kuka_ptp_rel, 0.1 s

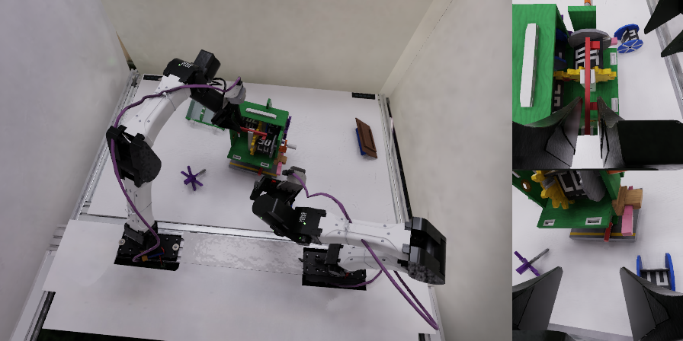R joints 75 62 35 -12 58 61, 193 -66 161, 92 19 -34, 3 -91 -42, 73. L joints -22 117 121 -79 59 71, 345 37 249, -17 -85 -51, -98 19 0, 21. Camera -161 -50 922, 47 3 -88, 10 -99 2

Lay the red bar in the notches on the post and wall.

R: PTP_REL {A1 0.95, A2 0.83, A3 0.31, A4 -4.91, A5 -0.18, A6 1.88}
R: GRIP(73.9)
L: PTP_REL {A1 1.17, A2 1.25, A3 3.11, A4 -3.79, A5 0.24, A6 2.14}
L: GRIP(21.6)
